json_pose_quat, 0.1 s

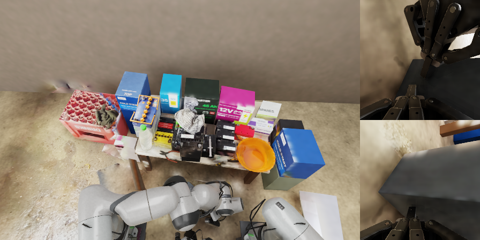R 118 18 64, 85 18 -49, 50 -1 86, 0. L 152 -12 51, -8 81 -59, 7 59 80, 0. Camera -87 36 1490, 55 4 -83, 6 -100 -1
{"right": {"position": [0.118, 0.018, 0.064], "rotation": [0.295, 0.582, 0.638, 0.408], "gripper": 0.000}, "left": {"position": [0.152, -0.012, 0.051], "rotation": [0.052, -0.014, -0.891, -0.452], "gripper": 0.000}}

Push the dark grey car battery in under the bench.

{"right": {"position": [0.135, 0.042, 0.067], "rotation": [0.278, 0.576, 0.636, 0.431]}, "left": {"position": [0.169, 0.012, 0.054], "rotation": [0.043, -0.023, -0.879, -0.474]}}
